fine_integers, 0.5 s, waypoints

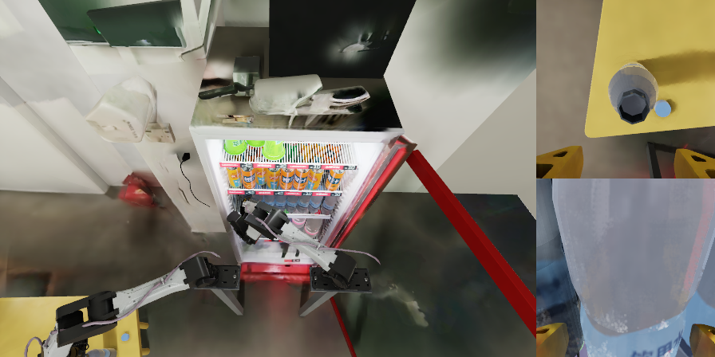R 392 89 300, 94 -30 -16, -31 -95 2, 66. L -254 717 262, -8 25 -97, 97 24 -1, 49. Camera -196 24 1419, 55 1 -84, 2 -100 0
39171,8922,30010,22212,-3310,18798,6575,-25403,71668,26225,-17955,-23010,-2195,4921

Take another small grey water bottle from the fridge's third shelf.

40181,8685,29173,22411,-3189,18638,6462,-25406,71677,26234,-17963,-22999,-2196,5014
